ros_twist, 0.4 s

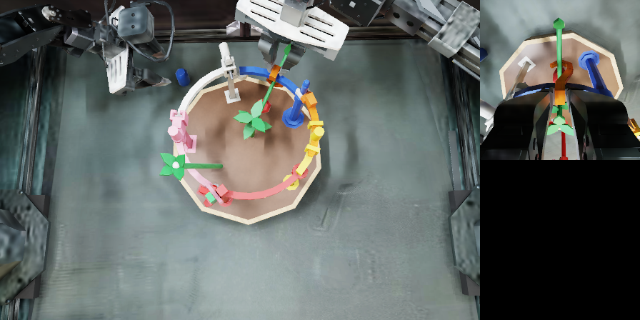R 273 -50 174, -14 9 -99, -44 -90 -2, 10. L 329 157 61, 3 -67 -75, 100 6 -2, 45. Camera 2 5 718, 22 1 -98, -1 -100 -1

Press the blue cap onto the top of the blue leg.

right_twist: {linear: {x: 0.000, y: -0.001, z: -0.001}, angular: {x: 0.00, y: -0.01, z: -0.01}}
right_gripper: {position: 0.022}
left_twist: {linear: {x: 0.000, y: 0.000, z: 0.000}, angular: {x: 0.00, y: 0.00, z: 0.00}}
left_gripper: {position: 0.046}
